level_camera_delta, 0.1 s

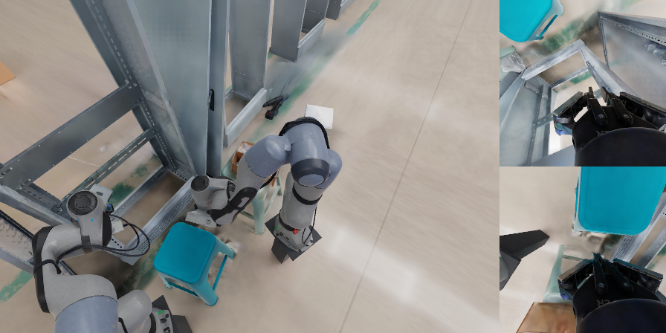R -196 1112 433, -4 100 2, -98 -4 22, 4. L -612 895 341, -45 87 21, -80 -29 -53, 26. Camera 1208, 0 84 54, 100 0 0

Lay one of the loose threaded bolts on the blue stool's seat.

R469525456498501499496 L527463477512500489499
